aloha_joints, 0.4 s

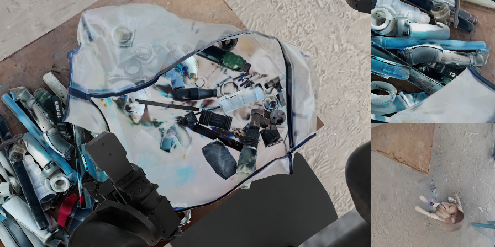R joints 23 -11 -31 -155 1 72 47, 366 -326 241, 78 24 -58, 28 -96 -2, 105. L joints -20 73 -64 -136 90 9 77, 324 284 104, 55 25 -80, 14 -97 -21, 40. Camera 164 182 970, 17 -11 -98, -54 -84 0
[-0.342, 1.276, -1.125, -2.376, 1.575, 0.154, 1.337, 0.38, 0.403, -0.199, -0.544, -2.704, 0.011, 1.254, 0.822, 1.00]

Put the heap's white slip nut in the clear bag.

[-0.325, 1.281, -1.049, -2.363, 1.807, -0.031, 1.288, 0.33, 0.403, -0.199, -0.544, -2.704, 0.011, 1.254, 0.822, 1.00]
